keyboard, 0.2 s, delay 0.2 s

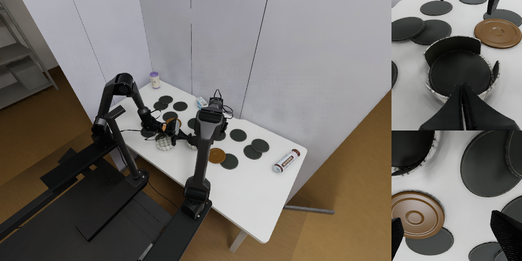R 119 812 692, 9 99 -10, 64 2 76, 99. L -51 842 709, 87 50 -2, -2 0 -100, 0. Camera 890, 0 74 67, 100 0 0

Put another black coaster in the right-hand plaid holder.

R> d18 f2 w3 i1 e2 j1
